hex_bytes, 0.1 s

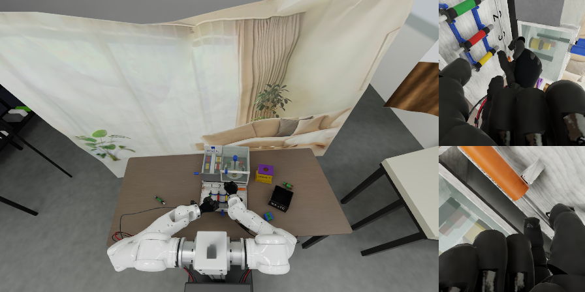R 40 1278 614, -14 93 34, -6 33 -94, 19, tips -21 -140 195, -1 -158 181, -18 -126 102, 0 -129 94, 5 -127 81. L -86 1176 467, 2 88 48, 91 -22 35, 34, tips -26 139 192, -12 173 189, -16 121 101, -5 122 92, 9 124 83. Camera 1317, -2 78 62, 100 3 0

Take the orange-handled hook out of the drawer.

8017F88068227F5814FFF85977F7C083087179E8008008008008008008008008009318067F983677E6B6990800800800800800800800800800800800800800800800
